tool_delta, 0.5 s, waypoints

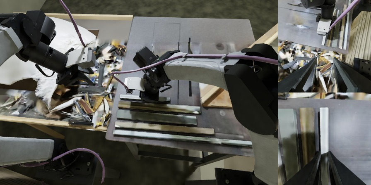R -15 601 311, -32 95 4, 10 -1 99, 18. L -189 431 301, 57 82 5, 9 0 -100, 39. Camera 619, -5 87 48, 100 6 0

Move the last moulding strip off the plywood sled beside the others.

R502500501501501500515 L500500500500500501499
